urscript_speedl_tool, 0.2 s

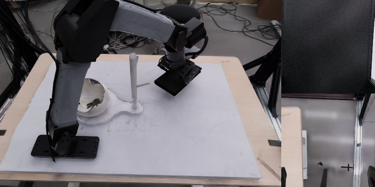R 624 245 479, 2 88 47, 100 1 -5, 98. L 150 493 496, 26 93 27, 72 -1 -69, 89. Camera 563, 1 77 63, 100 -1 0

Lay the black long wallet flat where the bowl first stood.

speedl(in_tool([0.000, 0.000, 0.000, 0.00, 0.00, 0.00]), a=5) # right
rq_move(0) # right
speedl(in_tool([0.027, 0.253, 0.063, 0.13, 0.06, -0.22]), a=5) # left
rq_move(39) # left
